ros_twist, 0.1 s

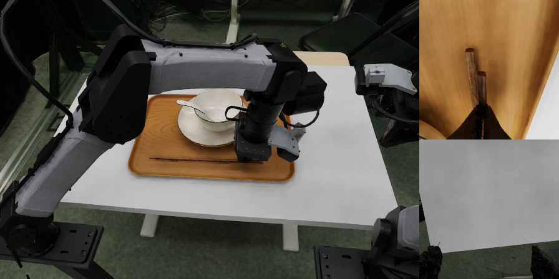R 212 -315 149, 1 28 -96, 99 -13 -2, 70. L 210 -67 30, 0 21 -98, -100 -3 0, 5. Camera -167 -67 560, 62 12 -78, 11 -99 -6

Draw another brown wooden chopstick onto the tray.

right_twist: {linear: {x: 0.000, y: 0.000, z: 0.000}, angular: {x: 0.00, y: 0.00, z: 0.00}}
right_gripper: {position: 0.070}
left_twist: {linear: {x: 0.000, y: 0.000, z: 0.000}, angular: {x: 0.00, y: 0.00, z: 0.00}}
left_gripper: {position: 0.000}
